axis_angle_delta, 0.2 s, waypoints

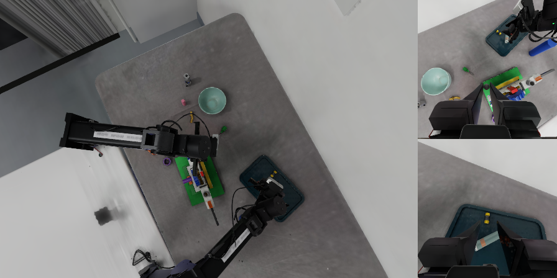R 610 -209 61, 67 26 -69, 43 -90 7, 35. L 427 20 209, 40 -26 -88, -51 -86 2, 12. Camera 413 -17 936, 5 10 -99, 88 -47 0

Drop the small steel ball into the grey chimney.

right rotation: 0.08 0.98 -0.16 0.1; gripper: 3.5
left position: -1.4 -2.4 0.0; rotation: -0.34 -0.45 -0.83 5.0; gripper: 0.0
